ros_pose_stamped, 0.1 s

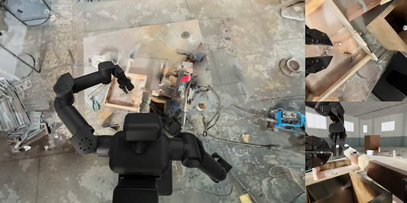R 307 -30 199, 70 69 -17, -12 -13 -98, 5. L 426 159 159, -16 -15 -98, -69 72 0, 26. Camera 1 -44 1254, 30 1 -95, 6 -100 1
right_pose: {position: {x: 0.3071, y: -0.0301, z: 0.1993}, orientation: {x: -0.708, y: 0.293, z: -0.248, w: 0.593}}
right_gripper: {position: 0.0052}
left_pose: {position: {x: 0.4263, y: 0.1594, z: 0.1585}, orientation: {x: 0.372, y: -0.922, z: 0.041, w: 0.102}}
left_gripper: {position: 0.0256}

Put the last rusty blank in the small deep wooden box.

right_pose: {position: {x: 0.2911, y: -0.0564, z: 0.2038}, orientation: {x: -0.707, y: 0.294, z: -0.247, w: 0.594}}
right_gripper: {position: 0.0000}
left_pose: {position: {x: 0.4237, y: 0.1577, z: 0.1508}, orientation: {x: 0.367, y: -0.925, z: 0.040, w: 0.095}}
left_gripper: {position: 0.0257}
